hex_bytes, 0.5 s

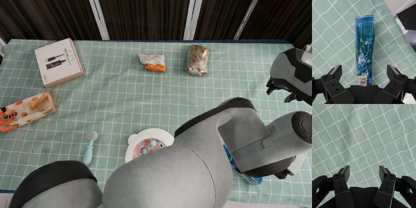R 447 721 346, -1 100 0, 87 1 -49, 56. L 298 742 133, 0 100 1, -65 1 -76, 85. Camera 873, 0 92 40, 100 0 0

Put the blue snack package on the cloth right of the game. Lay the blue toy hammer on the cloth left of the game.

80080080080080080056B7FE7FB7DB8088017FB002
